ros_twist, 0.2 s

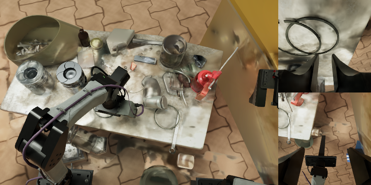R 274 -344 305, 44 4 -90, 2 -100 -3, 87. L 286 189 51, -4 2 -100, -98 17 4, 25. Camera 45 36 888, 36 1 -93, 7 -100 2

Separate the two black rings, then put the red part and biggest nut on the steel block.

right_twist: {linear: {x: 0.000, y: 0.000, z: 0.000}, angular: {x: 0.00, y: 0.00, z: 0.00}}
right_gripper: {position: 0.087}
left_twist: {linear: {x: 0.001, y: -0.001, z: -0.082}, angular: {x: -0.01, y: 0.01, z: -0.02}}
left_gripper: {position: 0.024}
